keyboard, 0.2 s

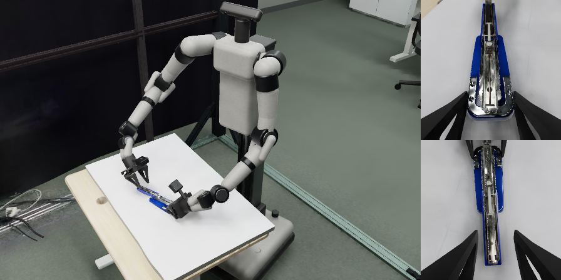R -288 1193 1412, 49 77 -42, -65 -1 -76, 44. L -157 1238 1318, -65 57 51, 63 1 78, 56. Base. Camera 1255, 0 56 83, 100 0 0

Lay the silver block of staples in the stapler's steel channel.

R> a13 r13 w23 i3 e6 j2 z2 L> x40
